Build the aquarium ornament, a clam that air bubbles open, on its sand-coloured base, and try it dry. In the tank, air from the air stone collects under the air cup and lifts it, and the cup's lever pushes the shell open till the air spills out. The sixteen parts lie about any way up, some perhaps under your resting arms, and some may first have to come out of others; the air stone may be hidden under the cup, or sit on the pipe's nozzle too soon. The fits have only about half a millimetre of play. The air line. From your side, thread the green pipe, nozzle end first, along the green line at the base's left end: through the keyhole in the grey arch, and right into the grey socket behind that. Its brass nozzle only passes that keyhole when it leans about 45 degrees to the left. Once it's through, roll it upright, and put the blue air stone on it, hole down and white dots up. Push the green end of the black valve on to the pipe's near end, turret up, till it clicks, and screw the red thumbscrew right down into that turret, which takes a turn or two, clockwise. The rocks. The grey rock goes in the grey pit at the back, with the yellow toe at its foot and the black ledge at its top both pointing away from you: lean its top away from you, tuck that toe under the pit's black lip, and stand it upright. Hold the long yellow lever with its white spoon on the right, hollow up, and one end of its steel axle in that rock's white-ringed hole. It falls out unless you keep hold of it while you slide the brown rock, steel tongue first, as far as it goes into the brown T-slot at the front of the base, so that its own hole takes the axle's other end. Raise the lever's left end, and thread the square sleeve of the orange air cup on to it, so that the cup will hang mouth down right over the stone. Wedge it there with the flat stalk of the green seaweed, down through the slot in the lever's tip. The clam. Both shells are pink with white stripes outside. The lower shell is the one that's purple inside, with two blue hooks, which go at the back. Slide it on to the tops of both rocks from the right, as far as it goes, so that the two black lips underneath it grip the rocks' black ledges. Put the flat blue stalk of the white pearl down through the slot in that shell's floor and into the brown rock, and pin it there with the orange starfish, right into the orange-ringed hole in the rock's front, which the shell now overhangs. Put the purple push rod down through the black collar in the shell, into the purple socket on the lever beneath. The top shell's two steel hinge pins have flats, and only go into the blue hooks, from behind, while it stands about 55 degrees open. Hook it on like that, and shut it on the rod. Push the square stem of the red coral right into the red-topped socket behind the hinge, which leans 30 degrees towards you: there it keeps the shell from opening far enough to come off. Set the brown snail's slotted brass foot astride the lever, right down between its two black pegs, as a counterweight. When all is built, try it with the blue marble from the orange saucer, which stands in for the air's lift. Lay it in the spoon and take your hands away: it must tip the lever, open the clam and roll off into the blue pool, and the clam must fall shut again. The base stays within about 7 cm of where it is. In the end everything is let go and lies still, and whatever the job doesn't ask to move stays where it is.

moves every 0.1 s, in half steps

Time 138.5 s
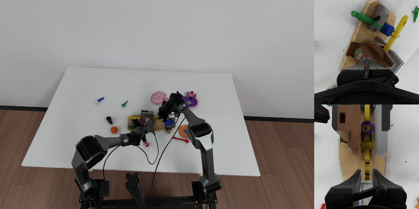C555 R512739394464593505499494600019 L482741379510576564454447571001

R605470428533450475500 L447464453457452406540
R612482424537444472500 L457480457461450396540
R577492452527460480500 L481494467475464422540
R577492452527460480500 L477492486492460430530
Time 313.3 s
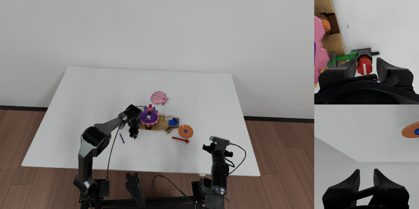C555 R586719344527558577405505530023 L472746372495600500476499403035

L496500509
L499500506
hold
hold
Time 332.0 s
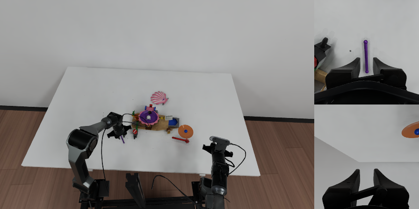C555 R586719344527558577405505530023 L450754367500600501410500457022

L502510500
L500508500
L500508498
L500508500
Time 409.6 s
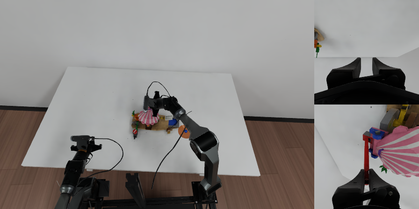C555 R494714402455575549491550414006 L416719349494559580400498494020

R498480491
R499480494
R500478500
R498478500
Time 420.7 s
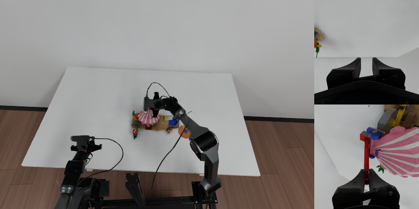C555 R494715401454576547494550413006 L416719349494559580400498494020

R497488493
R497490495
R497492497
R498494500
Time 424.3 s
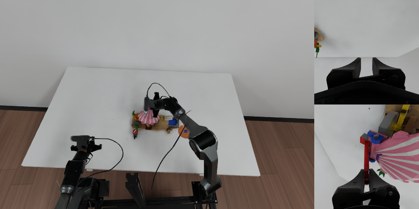C555 R494717403455576547494550413006 L416719349494559580400498494020

R495502503
R496500501
R496502501
R496502501
R496502501
R496500501
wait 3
R492500498502498500500
R486498497
R486498497
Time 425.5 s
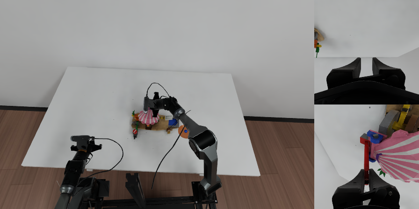C555 R493717403454576547494550414006 L416719349494559580400498494020

R490498498501498502500
R496498499501498504500
R496498499
R496498499
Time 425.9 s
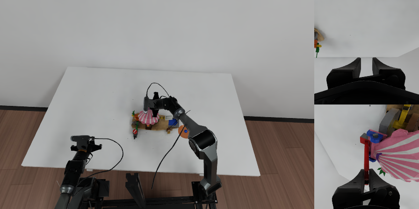C555 R493717403453575546495550414006 L416719349494559580400498494020

R500498500500500500500
R504498501500502498500
R504498501
hold
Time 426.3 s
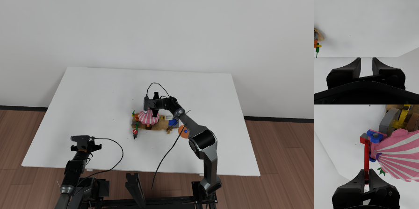C555 R493717403453575546494550413006 L416719349494559580400498494020

hold
hold
hold
hold
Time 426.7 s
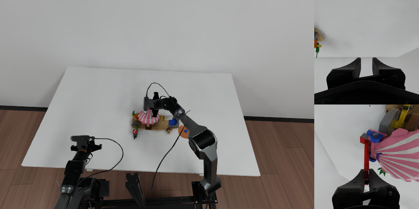C555 R493717403453575547494550413006 L416719349494559580400498494020

hold
hold
R502498499500500500514
R502498499500500500509
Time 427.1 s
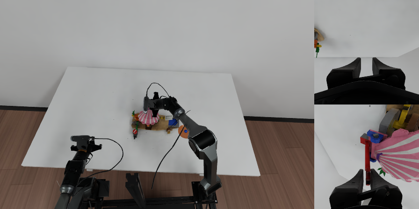C555 R493717403454575547494550414014 L416719349494559580400498494020

hold
hold
hold
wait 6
R516474483498502501500
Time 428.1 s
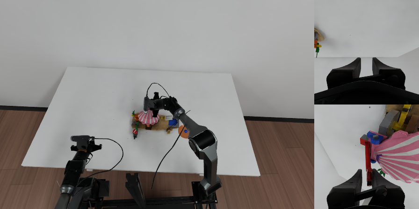C555 R494717403454576547494550413015 L416719349494559580400498494020

R533450467497504503500
R546460463473532518500
R549482468451560536500
R548510472432584546516
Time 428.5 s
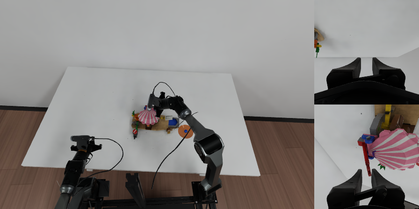C555 R501711398455577544472535411019 L416719349494559580400498494020

R548526470423592550516
R546532470421596547509
R546534472422598545500
R544538471421598541500
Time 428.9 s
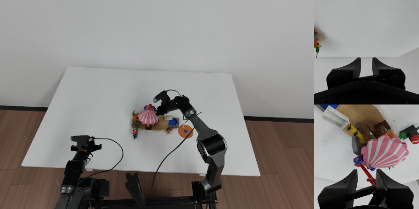C555 R510716393457584534425487435031 L416719349494559580400498494020

R542542471421598539500
R542548471420598535500
R540554470418600532500
R540560470417598528500
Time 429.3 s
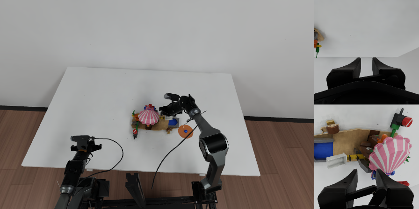C555 R516721390457587524410458488031 L416719349494559580400498494020

R540566470416598523500
R538570468415596519500
R538572468414596517500
R536572467415594513500
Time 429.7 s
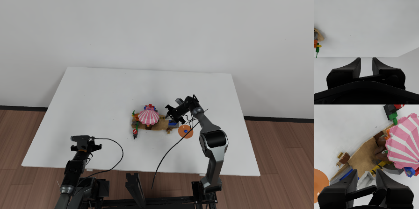C555 R524732385456589507432461563031 L416719349494559580400498494020

R534570467416592509500
R528566470424582507500
R523562473431572504500
R505564479454546504500
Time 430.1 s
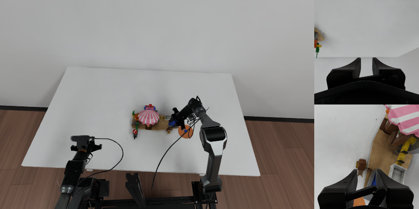C555 R529742381453588493470491595031 L416719349494559580400498494020

R488566483473524502500
R484548488487508501500
R487530495494504501500
R492514498
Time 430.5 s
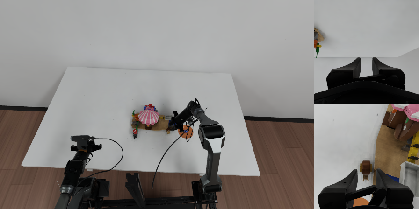C555 R529748380452587490476498597031 L416719349494559580400498494020

R492510498
R492510498
R494512499
R494508499
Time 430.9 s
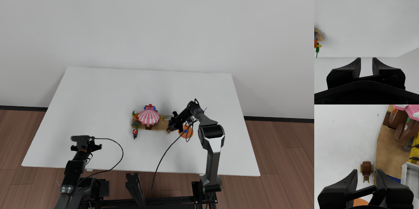C555 R528749379452587489477499597031 L416719349494559580400498494020

R496504499
hold
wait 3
R498508500
R494516499500502500500
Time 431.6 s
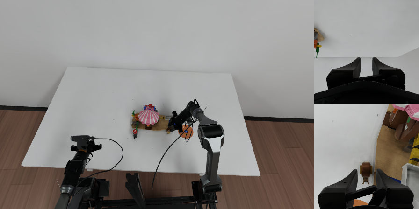C555 R528749380452587489477500597031 L416719349494559580400498494020

R492520498
R495514497
R495512497500502500500
R495512497
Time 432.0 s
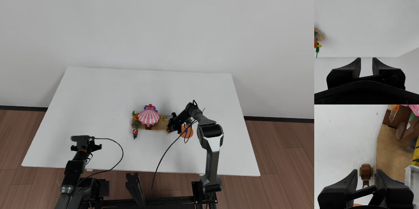C555 R526752379451587490479500598031 L416719349494559580400498494020

R493516496
R495514497500502500500
R497510497
R499504498
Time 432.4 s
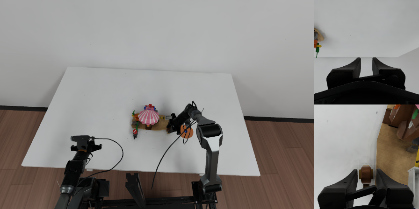C555 R525754379451587490480500598031 L416719349494559580400498494020

R500502498500500500495
R500502498500498500495
R500502498500498500490
R500500498500498500490
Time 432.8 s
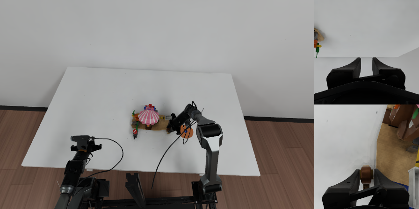C555 R525754379451587490480500598021 L416719349494559580400498494020

R500500498500498500490
R500500498500500500490
R500500500500500500492
R500500500500500500495
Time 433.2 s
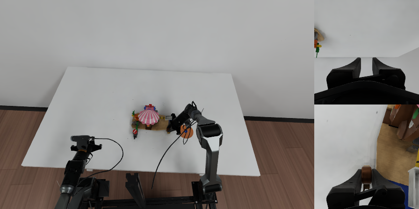C555 R525754379451587490480500598016 L416719349494559580400498494020

R500500500500500500495
R500500500500500500505
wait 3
R497462503502502500500
R494426507504504501500
R479388536508516502500
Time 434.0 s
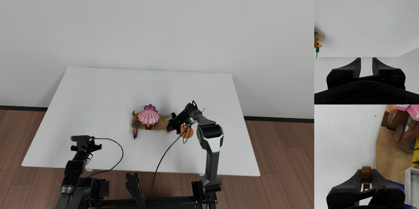C555 R525749380451587492482499598016 L416719349494559580400498494020

R466364566510528500500
R456386584504538501500
R455416586498542501500
R460470567492534500500
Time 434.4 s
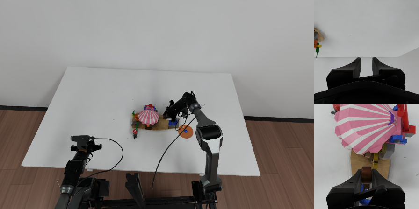C555 R518733392449586504499495600016 L416719349494559580400498494020

R467514546490524498500
R482522523492512498500
R493510513499506498500
R501494513
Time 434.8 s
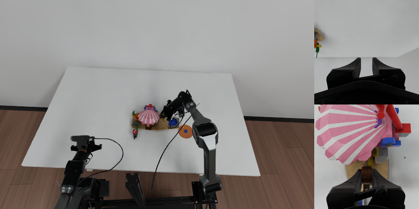C555 R514737396451587502508502600016 L416719349494559580400498494020

R501486513
R502486511
R500486510
R500488508
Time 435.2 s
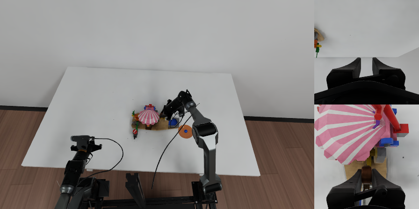C555 R514737397451587503509501600016 L416719349494559580400498494020

R501490506
R499492504
R500494502
R500496500
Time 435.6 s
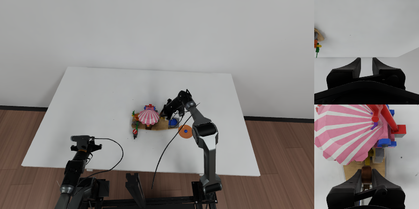C555 R514736397451587504509500600016 L416719349494559580400498494020

hold
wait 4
R504506501
R508512502
R508518502500502502500
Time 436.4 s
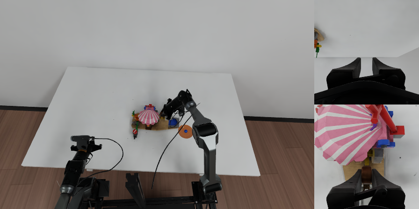C555 R514736398451587505509499600016 L416719349494559580400498494020

R509522504
R507522504
R505518505
R500516500
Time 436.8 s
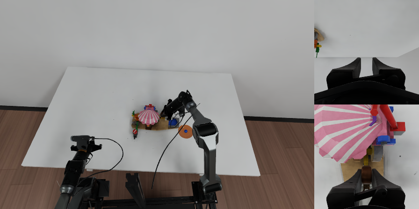C555 R515738398451587506509498600016 L416719349494559580400498494020

R497514495
R498514491
R498512489
R499508494
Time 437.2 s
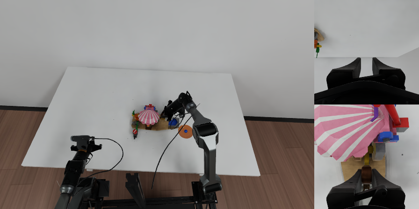C555 R515739397451587506510499599016 L416719349494559580400498494020

R500506500
R496506501
R492508500
R490510500
R489510502
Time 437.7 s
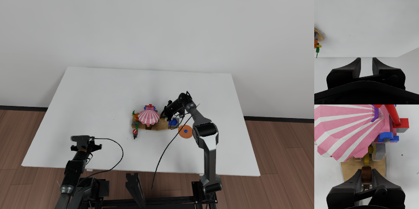C555 R515739397451587506510498599016 L416719349494559580400498494020

R493514503
R500518502
R500516502
R500514502
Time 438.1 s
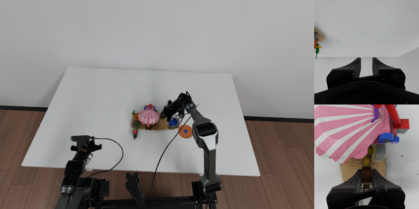C555 R515740398451587506510498600016 L416719349494559580400498494020

R500514500
R500514500
R500514500
R500514500
R502512500
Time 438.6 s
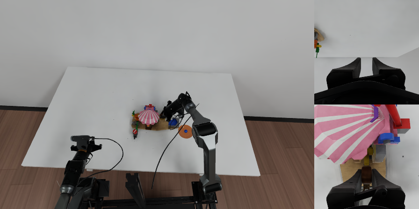C555 R514741398450587506510499600016 L416719349494559580400498494020

R504506501
hold
hold
hold
R502500500500500500514
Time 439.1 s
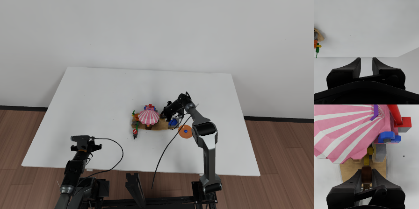C555 R514742398450587506510499599018 L416719349494559580400498494020

R502500500500500500509
hold
hold
hold
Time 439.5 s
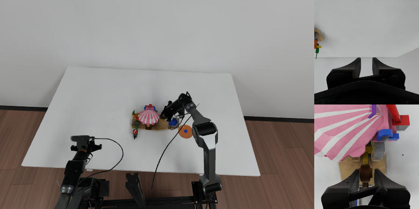C555 R515742398450587506510499599025 L416719349494559580400498494020

hold
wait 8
R519472496502496499500
R539444491505492495500
R568446483523464481500
